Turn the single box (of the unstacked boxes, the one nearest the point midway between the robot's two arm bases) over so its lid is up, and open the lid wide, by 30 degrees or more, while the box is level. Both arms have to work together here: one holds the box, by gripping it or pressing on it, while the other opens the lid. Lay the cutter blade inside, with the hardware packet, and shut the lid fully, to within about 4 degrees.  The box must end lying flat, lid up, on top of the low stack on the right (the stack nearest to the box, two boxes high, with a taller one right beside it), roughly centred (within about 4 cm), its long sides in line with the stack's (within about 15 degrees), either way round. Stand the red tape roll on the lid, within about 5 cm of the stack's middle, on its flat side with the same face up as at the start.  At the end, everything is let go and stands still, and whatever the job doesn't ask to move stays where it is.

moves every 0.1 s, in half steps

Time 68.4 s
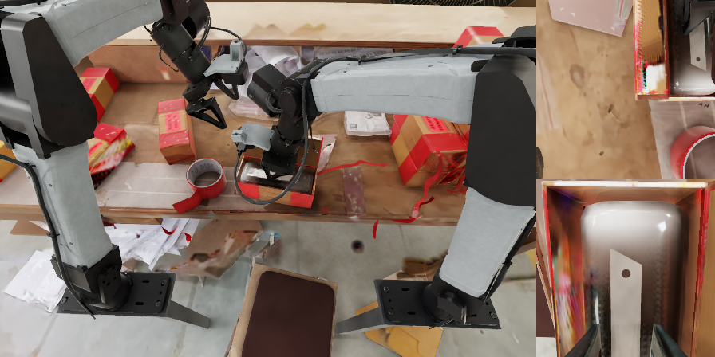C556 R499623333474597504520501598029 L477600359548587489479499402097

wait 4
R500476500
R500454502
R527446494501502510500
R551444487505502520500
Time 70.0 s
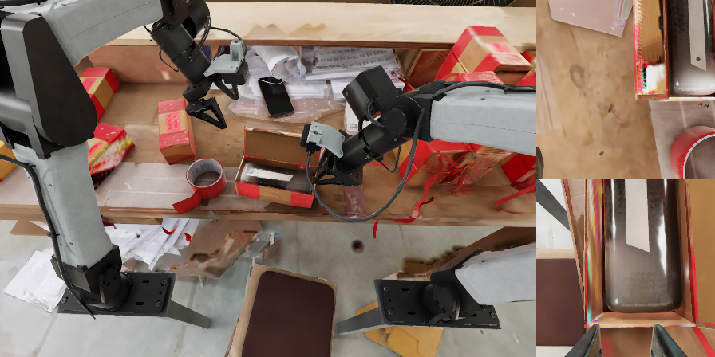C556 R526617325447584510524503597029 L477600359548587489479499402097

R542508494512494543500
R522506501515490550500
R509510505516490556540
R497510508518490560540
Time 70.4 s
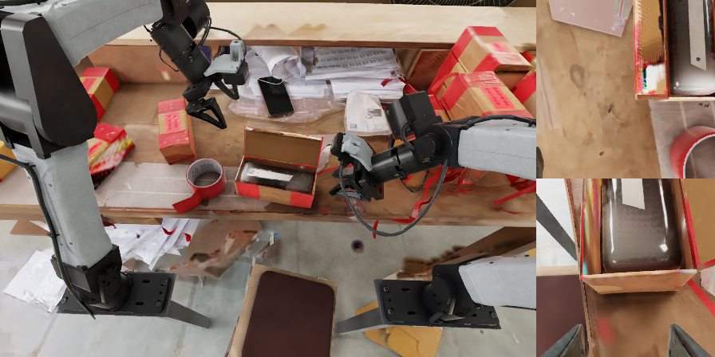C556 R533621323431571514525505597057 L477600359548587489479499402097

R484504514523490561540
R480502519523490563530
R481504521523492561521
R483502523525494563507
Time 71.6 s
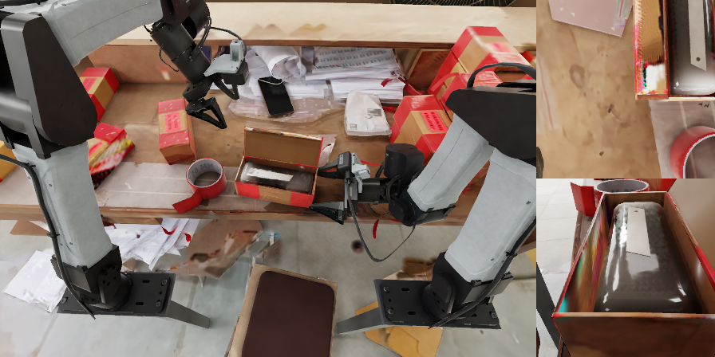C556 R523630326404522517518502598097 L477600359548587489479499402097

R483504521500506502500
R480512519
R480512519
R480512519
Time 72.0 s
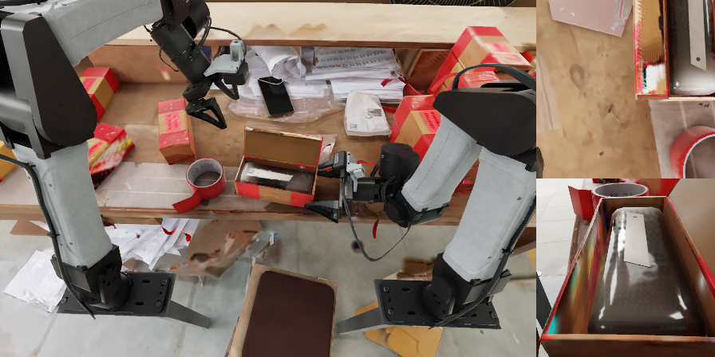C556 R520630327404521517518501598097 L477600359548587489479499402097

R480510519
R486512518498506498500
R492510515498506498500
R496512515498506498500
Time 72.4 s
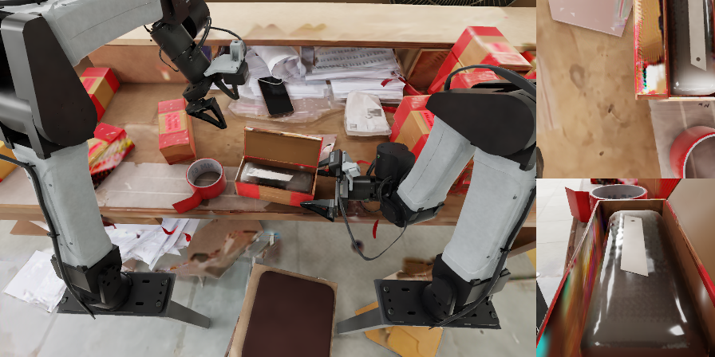C556 R519630327404521518519501598097 L477600359548587489479499402097

R498512512
R497512510
R497512510
R497510508
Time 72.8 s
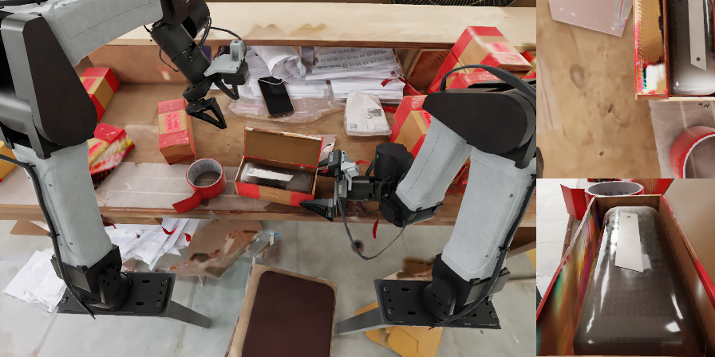C556 R519631328404522519520502598097 L477600359548587489479499402097

R497504506500502500460
R499500504500500500460
R500500502500500500460
R500500500500500500460
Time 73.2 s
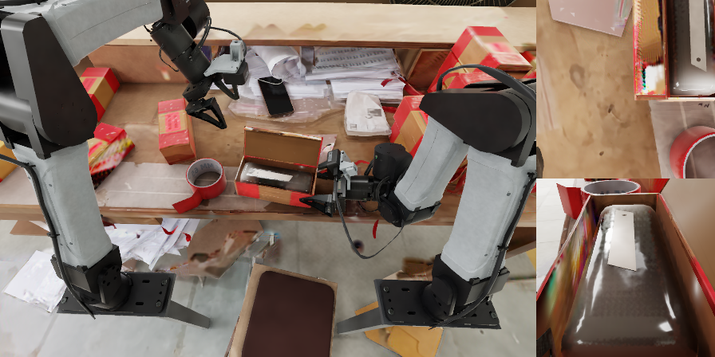C556 R518631329404522520521501598078 L477600359548587489479499402097

R500500500500500500460
R500500500500500500460
hold
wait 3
L525492509500494500460
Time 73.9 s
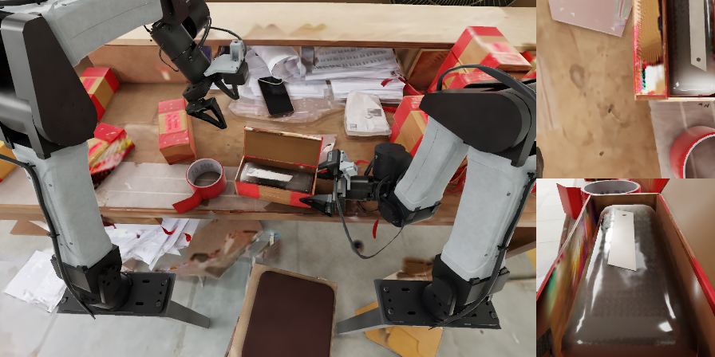C556 R518631329404522520521501598078 L477600359548587489479499402097

L551482517500490500460
L574478524500486500460
L582480523496484501471
L580486523494480503481
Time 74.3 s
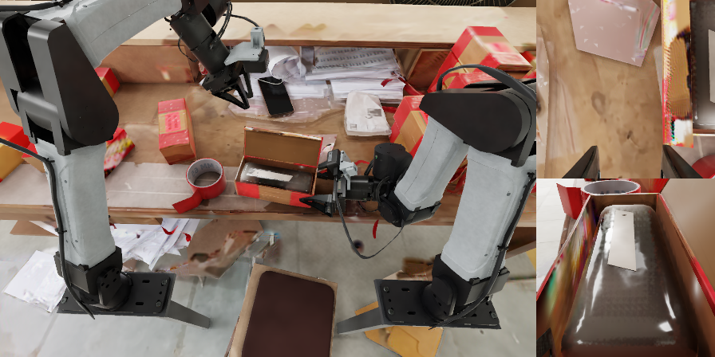C556 R518631329404522520521501598078 L489595363551586493483502402032

L553492519493482505495
L551508519493480505500
L555520521493480507500
L568528527495478507500
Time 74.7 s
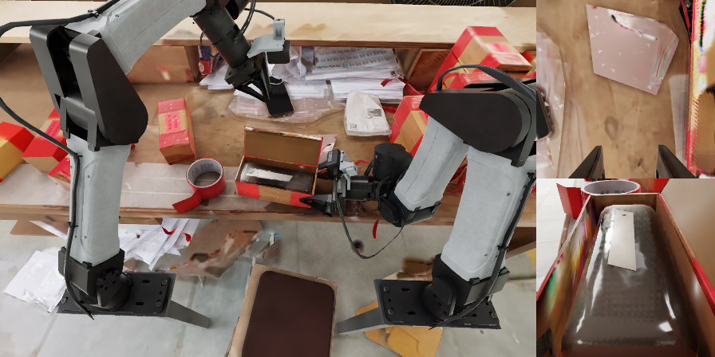C556 R518631329404522520521501598078 L500595367552586495489500401030

L555524521497484506500
L532548516497486506500
L512566516499488506500
L509586521501488506500
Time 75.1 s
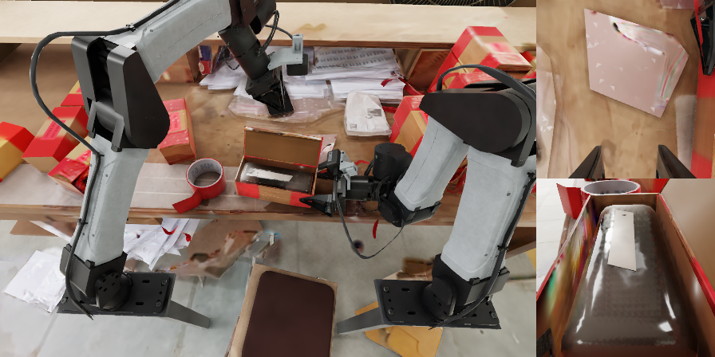C556 R518631329404522520521501598078 L506605367549587491493494400030

L509554523506492501500
L509540523514494498500
L506544515516494496500
L499534492512496498500
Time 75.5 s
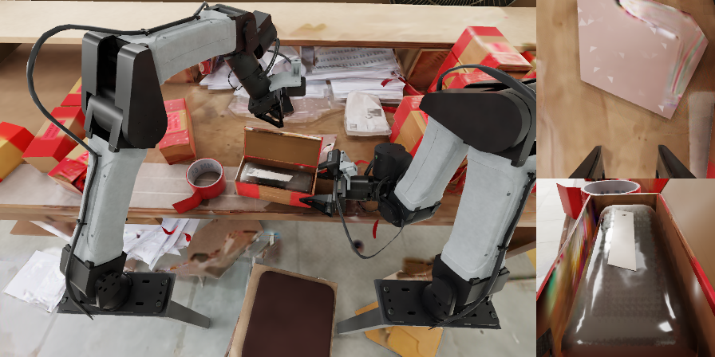C556 R518631329404522520521501598078 L506618366547588490496491401030

L497500480514496496500
L502448473519498493500
L501420464521498491500
L498414456517498494500
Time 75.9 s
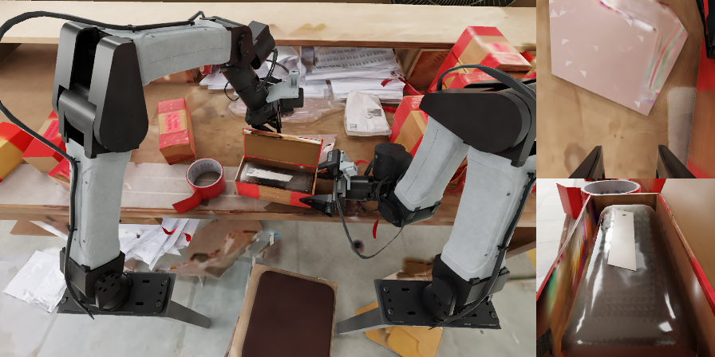C556 R518631329404522520521501598078 L505618360548587491496492400030

L491424449514496496500
L488448445510496499500
L484468442506496501500
L486490441506496501500
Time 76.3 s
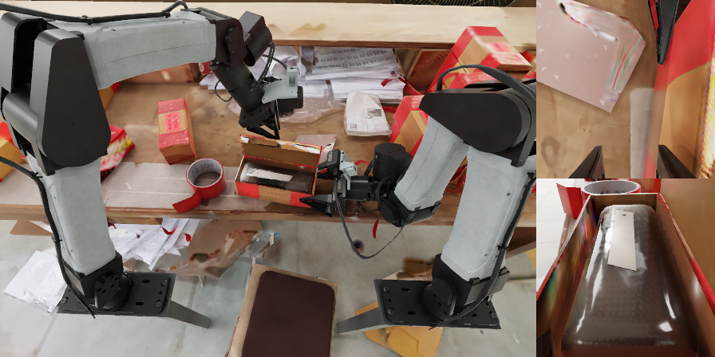C556 R518631329404522520521501598078 L503609350549587493495495400030

L486504445508496501500
L487518451508494501500
L491524463510494499500
L494528475512494496500
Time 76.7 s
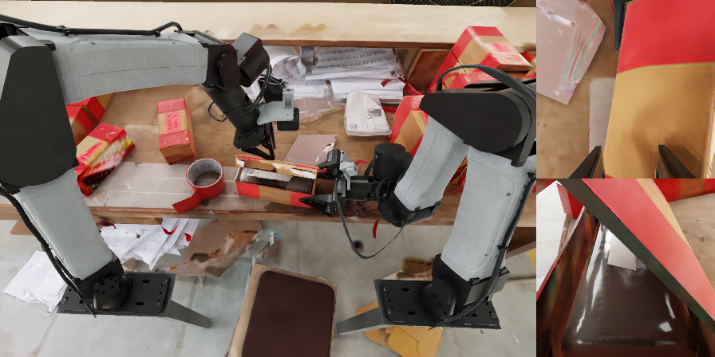C556 R518631329404522520521501598078 L500614339547588491495493400030

L497530480514496496500
L501526490514496496500
L504520497514496496500
L505512507513496494500
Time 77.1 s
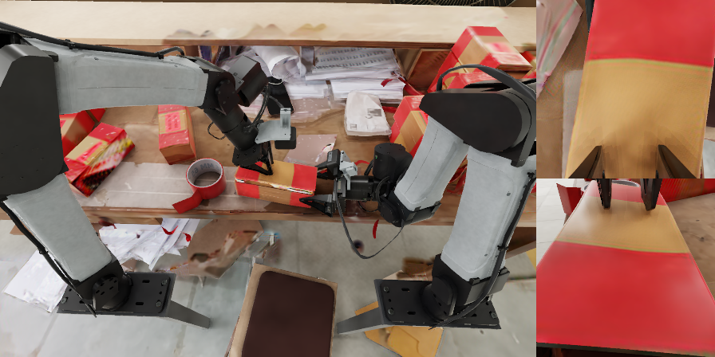C556 R518631329404522520521501598078 L499621334547588491495493400030

L504506512514496496500
L504504514512496496500
L504506512512496496500
L501510510510496499500
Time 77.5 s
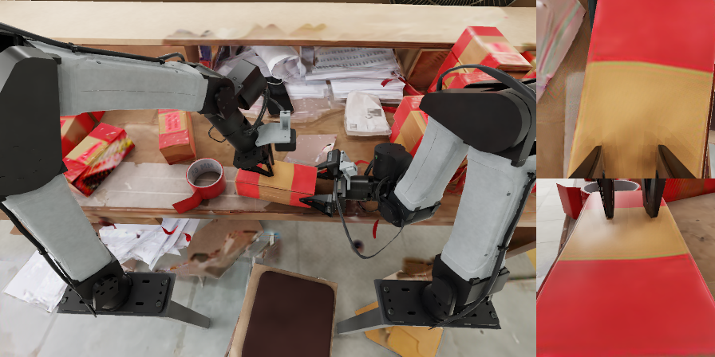C556 R518631329404522520521502598078 L500622335549587493496495400030

L501514508508496499500
L499518508508496501500
L499522508508498501500
L499522506506498501500
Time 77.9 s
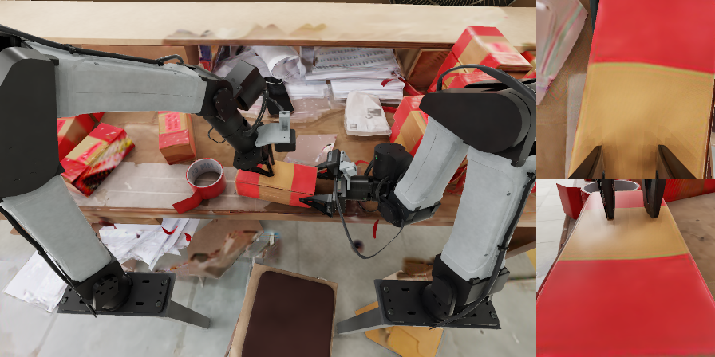C556 R518631329404522520521502598078 L500622335550587495496496400030

L499522508506498501500
L499504506506498503500
L497488506505498503500
L497454508505498503500
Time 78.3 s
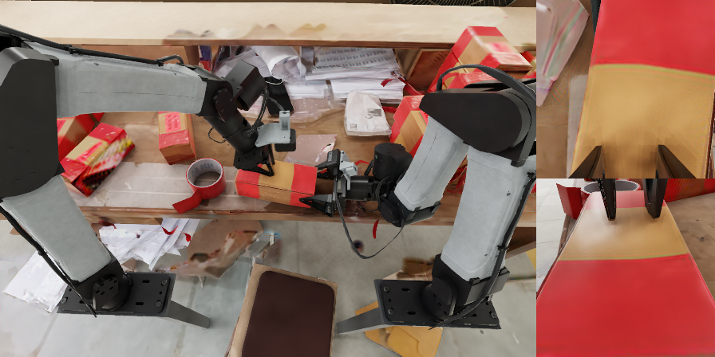C556 R518631329404522520521502598078 L500622335550587495496496400030

L497422510505498503500
L499430510506498501500
L495454505506498501500
L487482496
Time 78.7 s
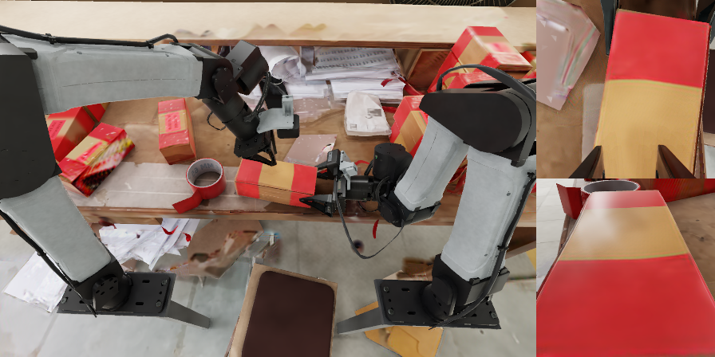C556 R518631329404522520521502598078 L501614336550586495496496400030

L490488499
L492486503506498501500
L494486503506498501500
L497486505506498501500
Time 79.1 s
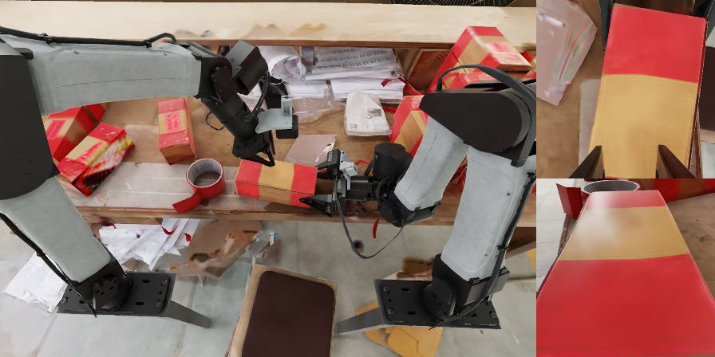C556 R518631329404522520521502598078 L500614336549587495496497400030

L497490505
L498496502
hold
hold
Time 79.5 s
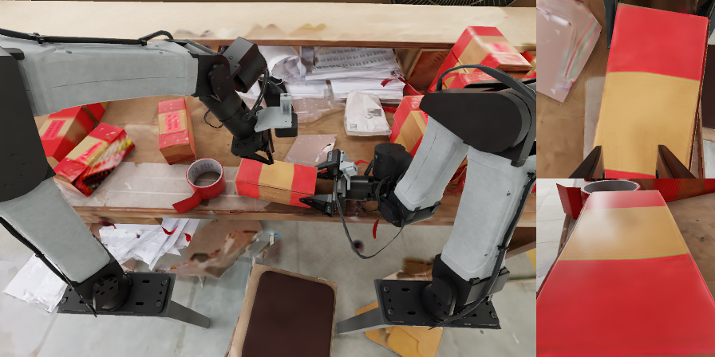C556 R518631329404522520521502598078 L500613336549587497497499400030

hold
hold
L478488501499504496500
L454478502499508492500
R500492500 L432468501498514488500
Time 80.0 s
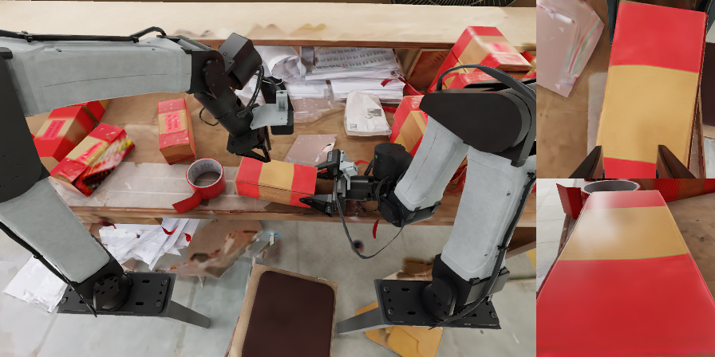C556 R518631329404522520521502598078 L496610338550587498496500400030

R500484500 L417466497496518486500
R500476500 L416470489494524485500
R500476500 L441484480492524489500
R500466498 L444484477490524487500
